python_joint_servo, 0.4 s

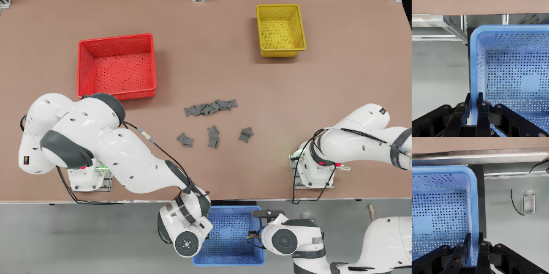R joints 37 -44 113 -143 72 137 93, -346 -260 28, -3 -2 -100, -2 -100 2, 14. L joints -91 39 -34 -114 35 143 -148, -345 32 29, -2 -1 -100, 0 -100 1, 12. Camera -249 -21 1128, 30 0 -95, -1 -100 0
right.servo_j([0.644, -0.767, 1.971, -2.492, 1.257, 2.400, 1.630])
right.gripper.move(0.014)
left.servo_j([-1.594, 0.679, -0.599, -1.994, 0.610, 2.500, -2.585])
left.gripper.move(0.012)

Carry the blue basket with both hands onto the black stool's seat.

right.servo_j([0.502, -0.891, 2.166, -2.424, 1.399, 2.451, 1.525])
right.gripper.move(0.000)
left.servo_j([-1.686, 0.782, -0.487, -1.961, 0.659, 2.575, -2.638])
left.gripper.move(0.000)
